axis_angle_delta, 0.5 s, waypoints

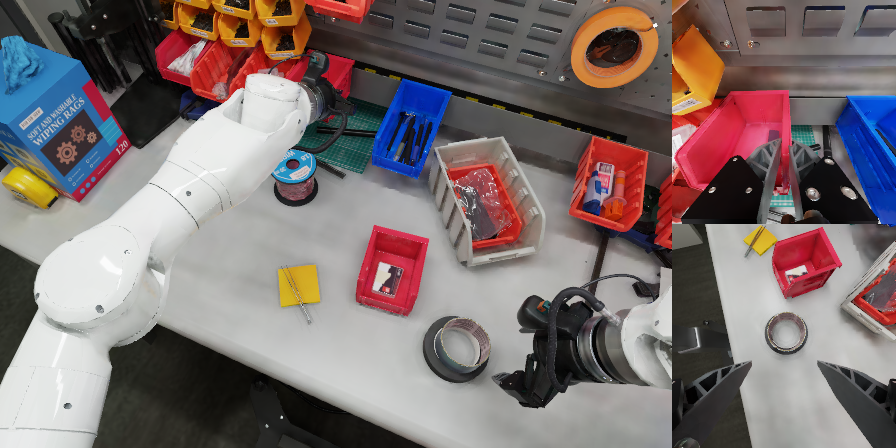R 419 -229 151, 11 30 -95, 94 -34 1, 82. L 825 187 157, 82 -6 -56, -7 -100 0, 2. Camera 193 -34 772, 48 16 -86, 32 -95 0

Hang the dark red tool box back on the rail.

right position: 0.0 0.0 0.0; gripper: 8.3
left position: -0.1 1.2 -1.7; rotation: 0.06 -1.00 0.07 3.9; gripper: 0.0
